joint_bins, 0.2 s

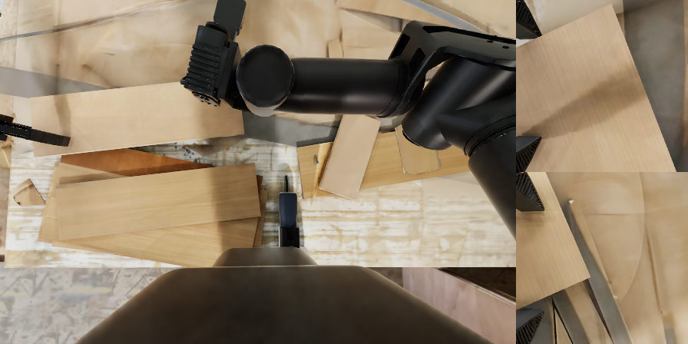R joints -61 -12 90 -100 -131 -16 -83, 385 97 56, 25 6 -97, -28 -95 -13, 103. L joints -89 93 -106 -97 61 64 -29, 265 565 47, -2 -8 -100, -27 -96 9, 103. Camera 146 14 561, 5 -2 -100, 0 -100 2

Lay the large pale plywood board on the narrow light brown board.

131 117 141 95 127 104 122 255 132 160 126 95 125 126 135 254
